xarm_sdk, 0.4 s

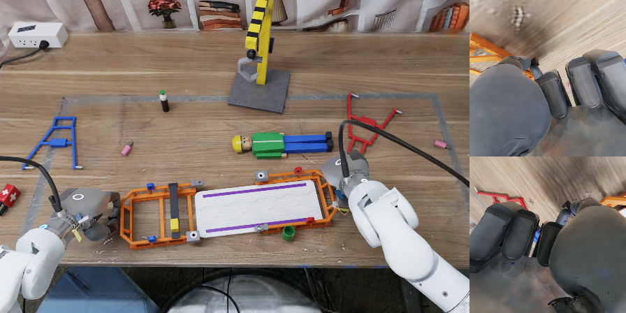R 444 -209 39, 2 -29 -96, -100 -2 -2, 3, tips -29 -162 221, -27 -172 222, -10 -145 132, 11 -149 125, 27 -153 115. L 389 291 41, 8 -17 -98, 99 16 5, 4, tips -22 158 228, -24 170 229, -4 146 139, 19 148 135, 33 153 123. Camera 38 34 879, 52 -1 -86, -2 -100 0
right.set_servo_cartesian([443.9, -208.7, 39.4, -179.0, -16.7, -89.1])
right.set_gripper_position(32)
right.move_thumb(-29.2, -162.1, 221.3)
right.move_index(-26.6, -172.0, 222.5)
right.move_middle(-9.8, -145.2, 131.7)
right.move_ring(10.7, -148.8, 125.1)
right.move_little(26.9, -153.3, 115.1)
left.set_servo_cartesian([388.9, 291.4, 41.4, 177.2, 10.6, 98.9])
left.set_gripper_position(35)
left.move_thumb(-21.8, 158.3, 228.2)
left.move_index(-23.6, 169.6, 228.7)
left.move_middle(-3.8, 145.7, 139.1)
left.move_ring(18.5, 147.7, 135.1)
left.move_little(32.7, 152.7, 122.8)

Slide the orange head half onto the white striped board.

right.set_gripper_position(0)
right.move_thumb(-29.3, -161.8, 221.5)
right.move_index(-26.5, -171.8, 222.3)
left.set_servo_cartesian([390.1, 281.0, 42.1, 177.2, 10.8, 98.7])
left.set_gripper_position(0)
left.move_thumb(-21.9, 158.0, 228.4)
left.move_index(-23.6, 169.5, 228.7)
